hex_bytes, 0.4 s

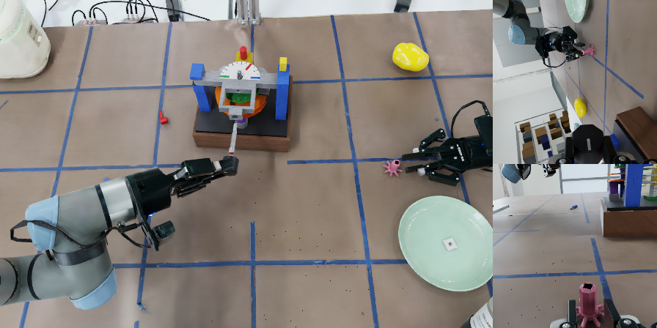R 333 772 353, -97 26 -5, -5 0 100, 28. L -74 615 279, 86 29 42, -34 94 4, 30. Camera 802, -5 91 42, 100 5 0

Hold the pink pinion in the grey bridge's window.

8037FE84C800800800ACC800800800800800800CB1
